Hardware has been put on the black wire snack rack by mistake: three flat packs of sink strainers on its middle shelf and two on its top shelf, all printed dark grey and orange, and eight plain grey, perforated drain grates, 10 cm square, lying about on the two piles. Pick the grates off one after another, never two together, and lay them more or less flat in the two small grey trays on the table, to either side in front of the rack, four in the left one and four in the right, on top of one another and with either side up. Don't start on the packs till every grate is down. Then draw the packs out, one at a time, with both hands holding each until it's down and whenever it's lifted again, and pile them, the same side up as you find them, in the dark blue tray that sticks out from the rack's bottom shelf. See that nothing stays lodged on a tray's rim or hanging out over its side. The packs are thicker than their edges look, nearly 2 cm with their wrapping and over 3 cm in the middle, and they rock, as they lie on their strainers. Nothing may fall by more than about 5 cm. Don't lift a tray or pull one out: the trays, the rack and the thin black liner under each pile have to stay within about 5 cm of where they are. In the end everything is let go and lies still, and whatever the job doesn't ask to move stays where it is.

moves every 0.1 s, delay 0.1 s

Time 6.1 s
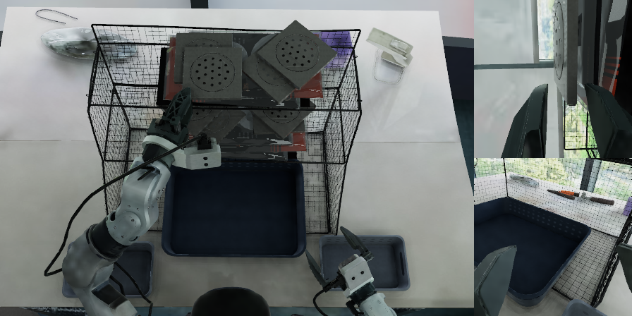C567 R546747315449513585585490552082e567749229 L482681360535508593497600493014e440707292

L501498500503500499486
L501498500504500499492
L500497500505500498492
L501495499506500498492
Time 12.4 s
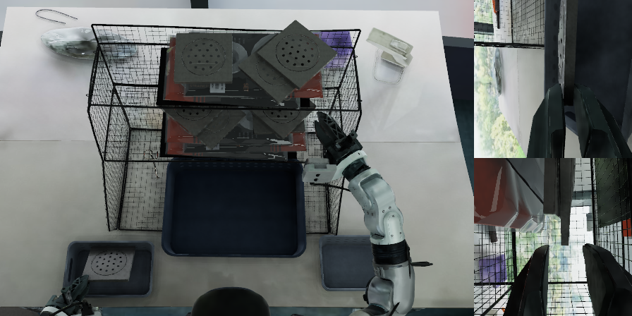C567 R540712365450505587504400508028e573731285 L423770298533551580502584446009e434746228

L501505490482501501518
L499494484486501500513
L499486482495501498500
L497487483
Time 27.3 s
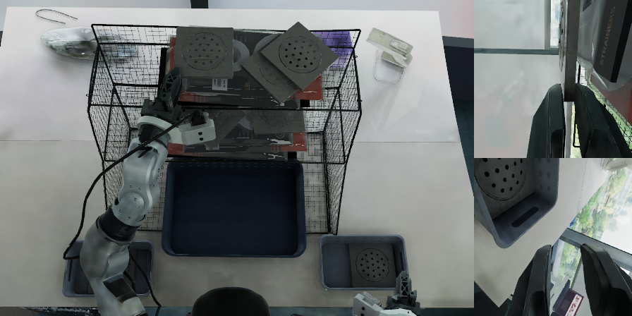C567 R588759298528549583496415552025e560740215 L477679369527498596501600502009e445711296

hold
hold
R497494508502499500500 L495499492
R494488516504497500500 L490499484501501500492
R490483525505496500500 L484499476501502499492
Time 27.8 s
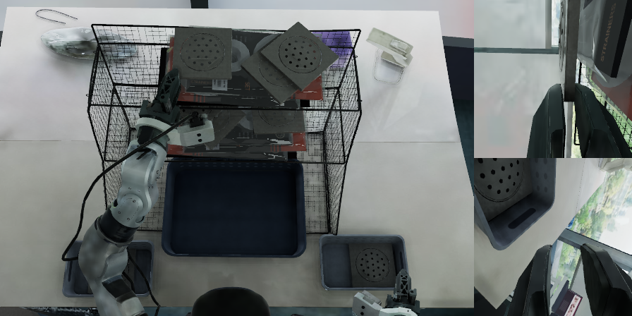C567 R587757300527547584495414550025e561741216 L475678368526497597500600503009e444712295

R489481528506495501500 L482499472502504498492
R488479530506495501500 L479499471502505497492
R489480529506495501500 L478500471502506497492
R488479528506495501500 L479501471503507497492
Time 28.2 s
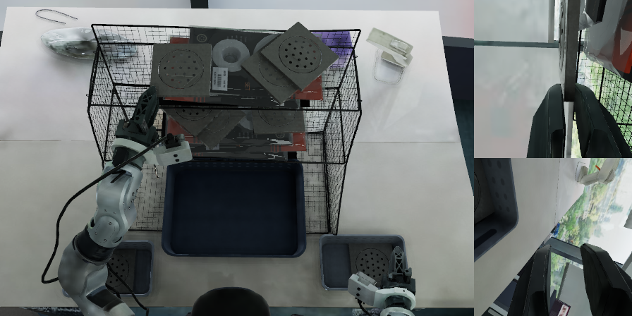C567 R582749312520539590491409541025e568744225 L465679358527495596502600505009e434716288

R489479527505495502500 L478501472503507496492
R489478526505495502500 L478502473503507496492
R489477526505495503500 L477502473503507496492
R489477525505495503500 L479504475503506497492
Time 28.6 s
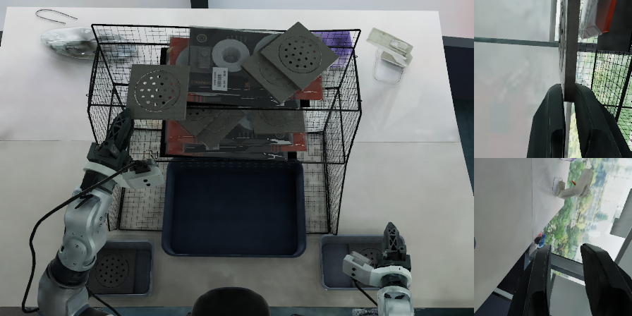C567 R578741321513533594489407534025e573745234 L456682351531493595506600506009e427720279

R489476525505494503500 L481504476504506497492
R490475524505494503500 L481506477504506498492
R490474524505495503500e509497532 L480509477503505498492
R490474524505495503500e508495532 L480512477503504499492
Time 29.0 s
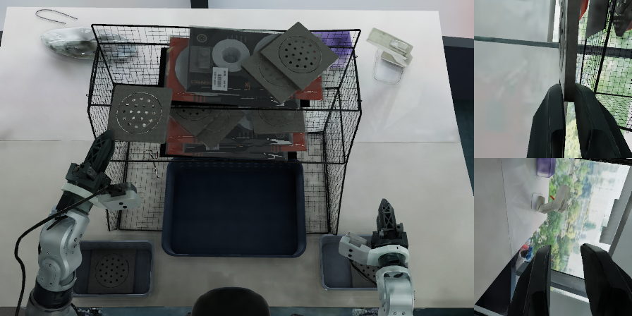C567 R573731330504526597489404526025e578744245 L449687343536491593508599506009e423726269

R489474523505495503500 L480518479502503499492
R489474523504494503500 L484524481501502500492
R489472523504494504500 L486527483500501502492
R490472522504495504500 L491531485498500503492
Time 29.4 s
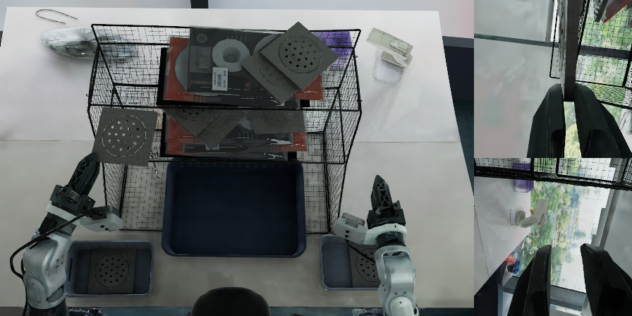C567 R567719339494518598491402517025e580740258 L441697336538490592510599506009e423737262

R490472521504495504500 L493533486497500504492
R489471521504495504500 L496536487496499504492
R489469521504494504500 L496536487496499504492
R489469520504494504500 L497537487495499504492
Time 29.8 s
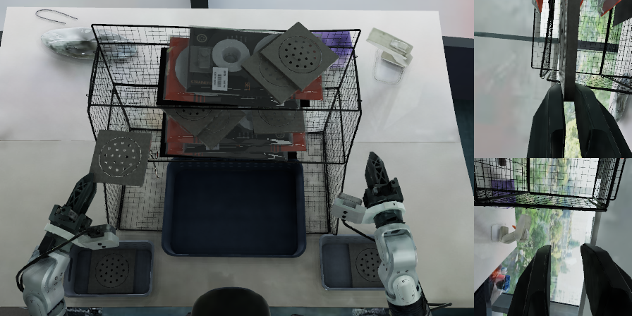C567 R562709347486512598494401511025e581734268 L438710332535495593507600502009e426744255

R489469519504494504500 L498537487495499504492
R487468519504494504500 L498537485495499504492
R487467518504494504500 L497536484495499504492
R487468518503494504500 L496535482494499503492
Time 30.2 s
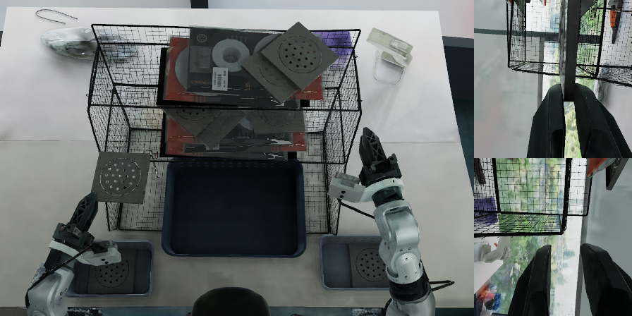C567 R557697353478506597498400506025e579727277 L435723327532502595503600496009e429750247

R487469519503494503500 L495534481493500503492
R487471520503495503500 L493532478493500502492
R486475522502495504500 L491531477493500502492
R489481520502496503500 L489530475493499501492
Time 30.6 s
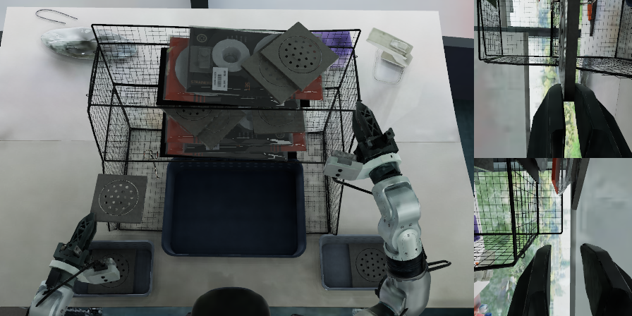C567 R551687360470501595503400502025e575721285 L432735320530511595501599488009e433752240

R492485517502498502500 L489529474492500501492
R494489514 L487527473492500500492
R493488513502499501500 L486525472491500500492
R495489512 L486523471491500499492
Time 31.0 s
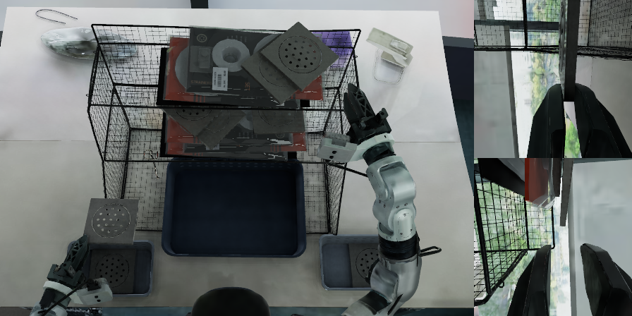C567 R548684366468500595505400502025e571718290 L426744311527520594499598479009e435752233

R495490511 L486523471490500498492
R496491509 L485524471489500498492
R495491508 L486524471488500498492
R496491507 L489526474487500499492
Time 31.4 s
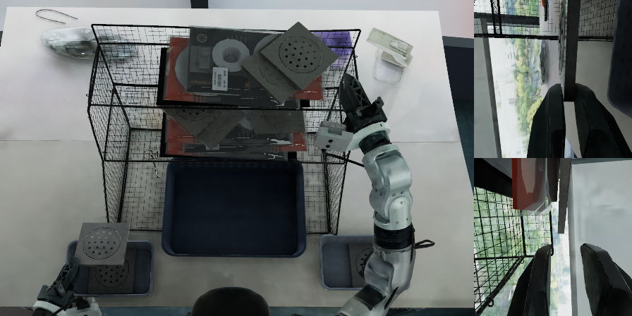C567 R547684370468501595505400502025e568716293 L421753302526533591500594466009e436749228

R495491506 L492528478487500499492
R496490503 L497530486488500500492
R497490500 L501533491489500501492
R497490498 L504529496492500500492
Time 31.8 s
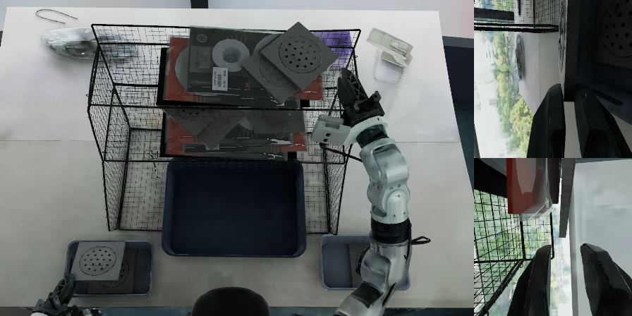C567 R546684372468501595505400503025e567715294 L418762297524543587501590456009e436748227

R496489497503499500500 L505526497494500499492
R496489497503499500500 L504520498496500499492
R496489497503499500500 L504516498497501499492
R497492498 L503510496491501500518
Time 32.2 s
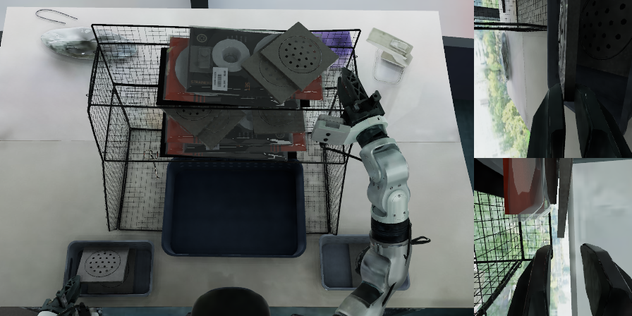C567 R546683372468500595505400502025e567715294 L419769298523547585501587451009e437751229

R498495499 L503505494485501500518
R499497499 L502499490482501500513
R500498499 L502495489484501499500
L501488485492501498500
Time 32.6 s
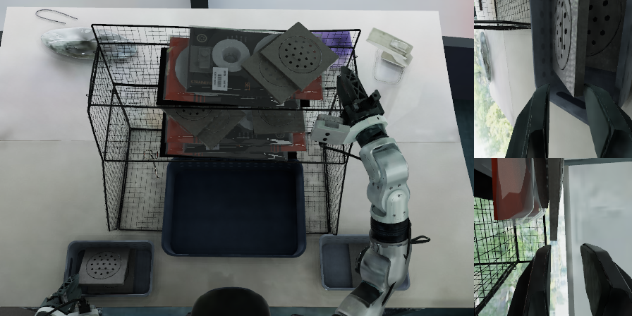C567 R545682371467499595505400501025e566715294 L418770297522560577499579438026e435747228

L501484484498501497500
L500484486501501498500
L501484491504502498500
L502485494506502498500
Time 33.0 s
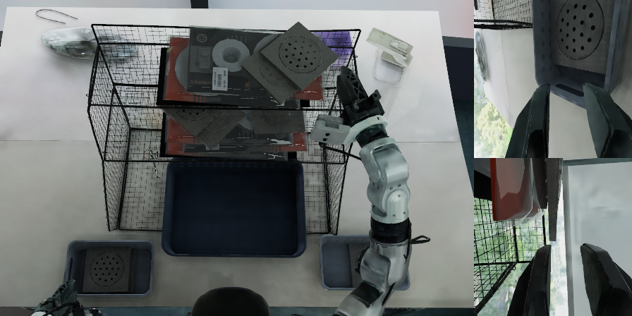C567 R545681371467499595505400500025e566715294 L418765293523561576499578437026e434743225

L501487495506502498500
L501490495504501498500
L501494495502501498500
L502493496503501498500
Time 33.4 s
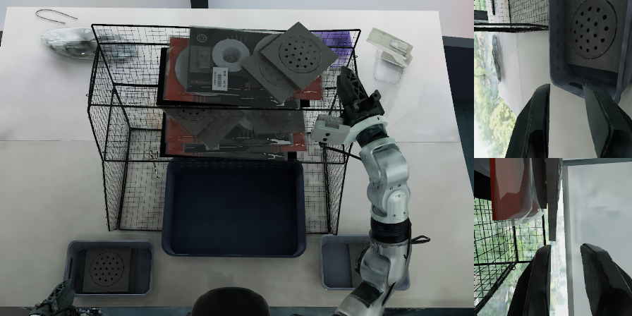C567 R545681371467499595505400500025e566715294 L418761293525555580498582443026e434742224

L502493496503501498500
L502491497504501498500
L502493496503501498500
L501496496
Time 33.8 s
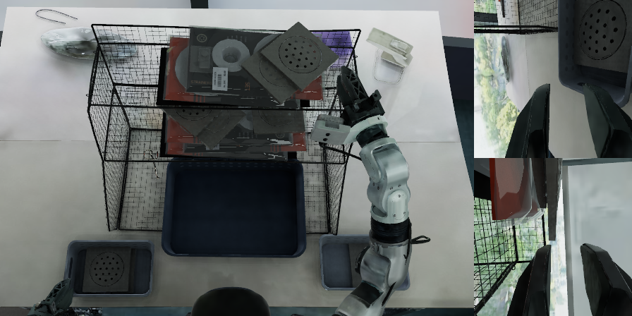C567 R546681371467499595505400500025e567715294 L418758293526551582498585448026e434742224

L501499496
L501500496
L502500496
L502500496
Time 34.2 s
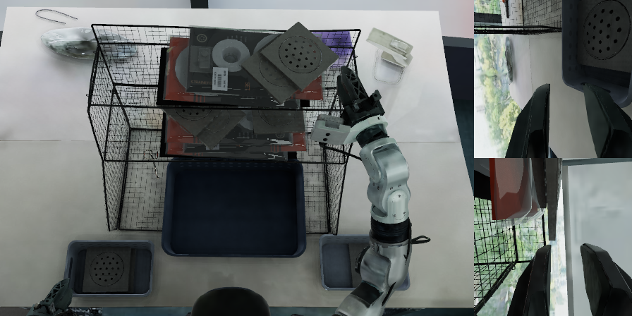C567 R546681371467499595505400500025e567715294 L418758293526550582498586448026e434742224

L501501497
L501501498
L501501498
hold
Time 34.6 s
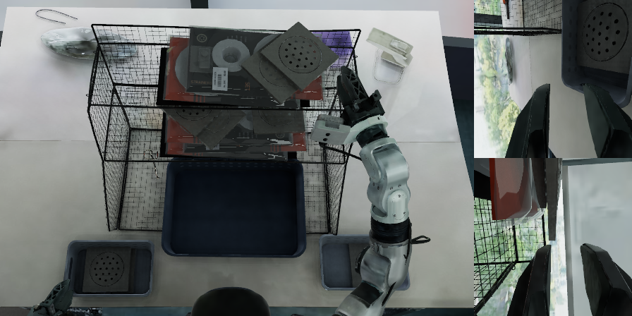C567 R546681371467499595505400500025e566715294 L418758292527550582499585448026e434742224

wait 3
R499502502499500501500
R499505503497500502500
R498506505497500502500
R497506506497500502500
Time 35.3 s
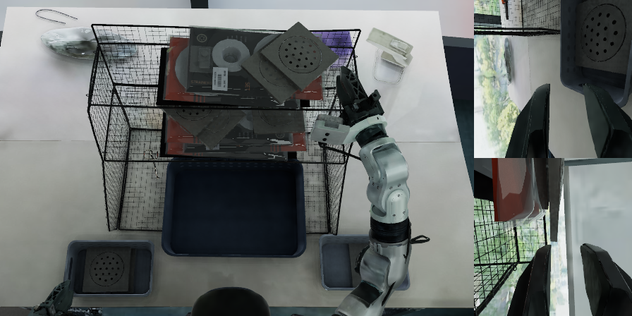C567 R545682372467500594506400502025e566715294 L418758292527551582499585448026e434742224

R497505507
R496504508498501501500
R497502509
R497501509
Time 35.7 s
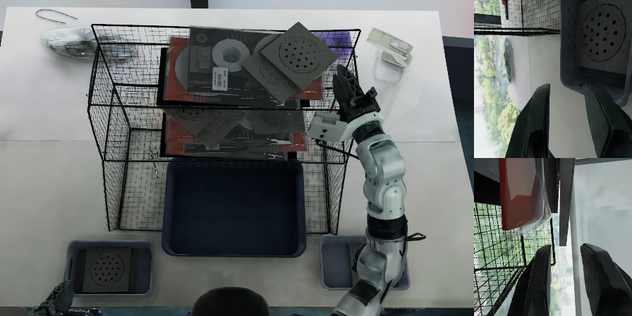C567 R544684374467501595508400504025e565714295 L418758292527551582499585448026e434742224

R497502509499500500500
R496502508
R496501508
R496500508
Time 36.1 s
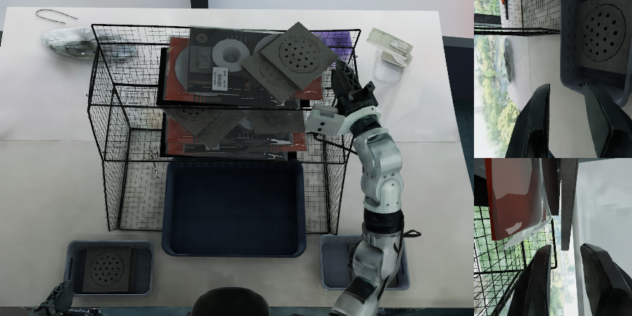C567 R544684377468502595508400505025e562713297 L418758292527551582499585448026e434742224

R495500509
R495501509
R496500508
R496498508
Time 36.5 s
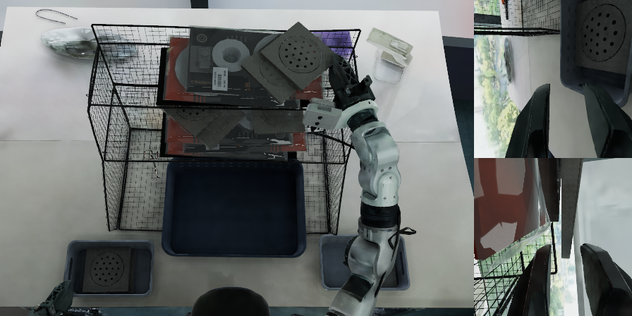C567 R543684379468502595509400505025e560711298 L418758292527551582499585448026e434742224

R496497505500500500475
R497500503500500500475
R497499501501500500488
R497498501502500500492
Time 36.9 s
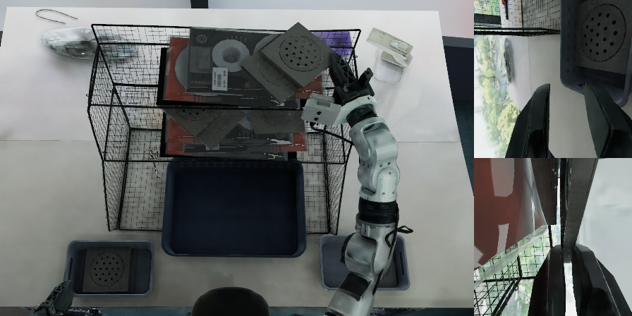C567 R543683381468502595509401505009e559710298 L418758292527551582499585448026e434742224

R497496500504500501492
R497494500504500501492
R496489498504499501492
R497486497504499501492
